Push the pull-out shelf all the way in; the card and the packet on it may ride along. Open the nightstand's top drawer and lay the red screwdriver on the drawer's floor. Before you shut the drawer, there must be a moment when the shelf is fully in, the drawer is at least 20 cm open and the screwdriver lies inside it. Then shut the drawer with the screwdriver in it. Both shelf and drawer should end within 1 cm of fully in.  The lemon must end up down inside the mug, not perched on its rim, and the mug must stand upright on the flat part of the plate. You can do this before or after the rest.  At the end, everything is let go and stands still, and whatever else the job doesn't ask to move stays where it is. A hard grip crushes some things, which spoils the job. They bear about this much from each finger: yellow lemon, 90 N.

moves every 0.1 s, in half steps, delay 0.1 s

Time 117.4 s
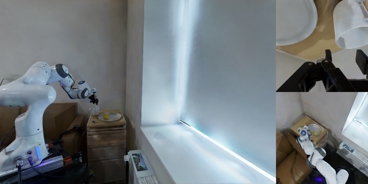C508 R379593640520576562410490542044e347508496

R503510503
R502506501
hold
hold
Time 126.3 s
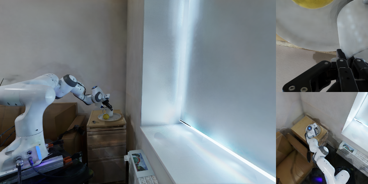C508 R426609636542580544436491577008e362530501

R498504494
R498504494
R498504494
R498504494
R498504494498500499527
R498502494498500499527
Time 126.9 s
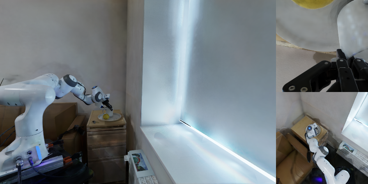C508 R426609635542580543437491577008e362530501

R499502496498500501526
R500496500502500499517
R501494502502500499507
R501494502
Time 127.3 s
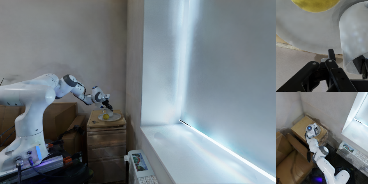C508 R426610635542581542437493577035e362530501

R501494502
R501494502
R501494502
R501494502
R501494502
R501494502
R500496500
hold
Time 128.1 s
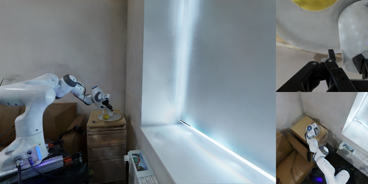C508 R426610635542580542436492577035e362530501

R499486496
R496474493
R490442486
R484418479
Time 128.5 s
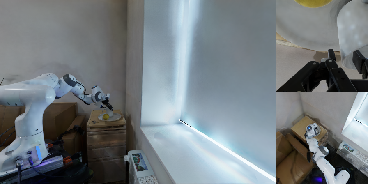C508 R426607635542580543437492577035e360526501

R475412463
R471418446
R463452419492496502540
R460486397490492503540
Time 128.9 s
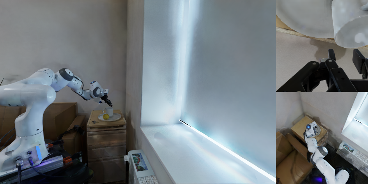C508 R423593632543579544438491578037e355515499

R464512398477476508540
R467526408466460513540
R471526425458446522531
R475518438455436525521
